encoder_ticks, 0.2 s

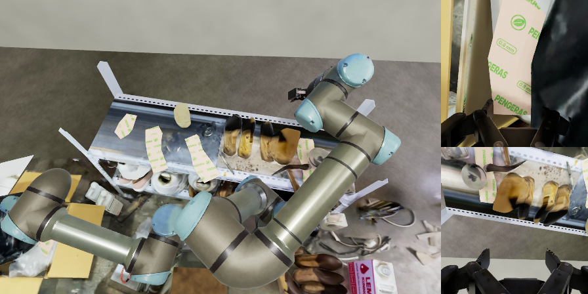R joints 45 -126 111 -96 -71 -41, 377 -274 948, 47 0 -88, 0 100 0, 88. L joints 161 -16 68 -142 -90 66, 114 954 240, 0 0 -100, -10 99 0, 73. Camera -174 44 1605, 48 -2 -88, -1 -100 2
2559,615,3308,958,1242,1583,88,3880,1867,2826,429,1019,2797,73

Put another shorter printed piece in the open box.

2559,615,3308,958,1242,1583,88,3880,1864,2827,430,1019,2791,88
